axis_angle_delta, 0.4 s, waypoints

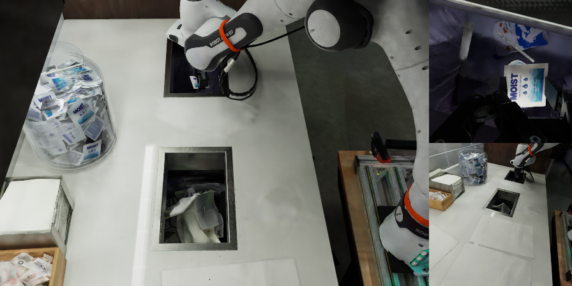R 526 -518 -53, 1 -16 -99, -29 94 -16, 48. Camera 442 521 901, 2 -64 -77, -100 -4 0

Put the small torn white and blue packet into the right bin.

position: 0.8 -0.7 -2.3; rotation: -0.46 0.22 0.86 1.7; gripper: 0.9
